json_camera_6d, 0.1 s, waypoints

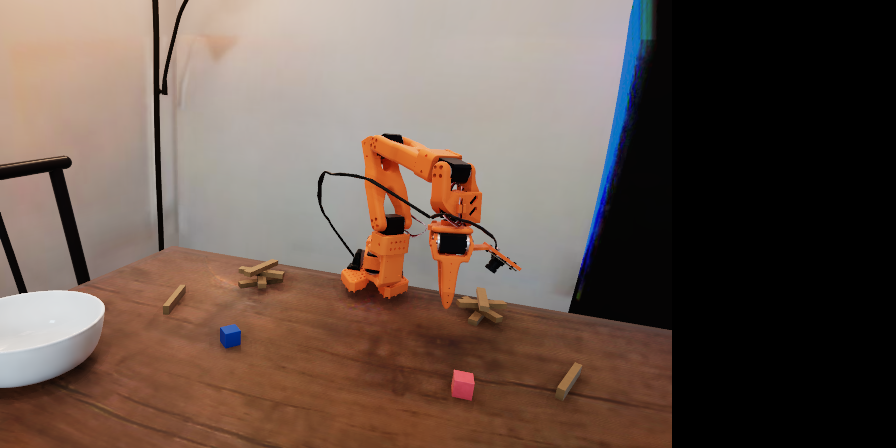R 138 89 530, -4 99 14, 13 -13 98, 23. Camera 275, 8 -97 -24
{"arm": {"position": [0.138, 0.089, 0.530], "rotation": [-0.991, -0.056, 0.121, 0.128, -0.132, 0.983], "gripper": 0.023}}

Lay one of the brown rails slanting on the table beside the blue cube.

{"arm": {"position": [0.188, 0.089, 0.557], "rotation": [-0.903, 0.027, -0.428, -0.423, -0.216, 0.880], "gripper": 0.023}}
